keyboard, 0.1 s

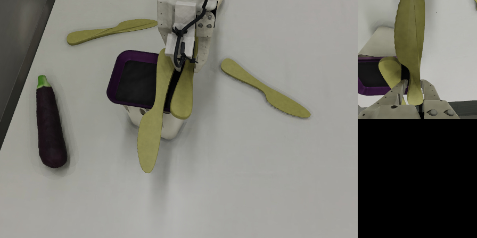R 12 346 242, -4 92 -39, 98 -3 -18, 17. Camera 495, -1 90 43, 100 1 0

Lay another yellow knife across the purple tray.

> a1 f1 e1 x17
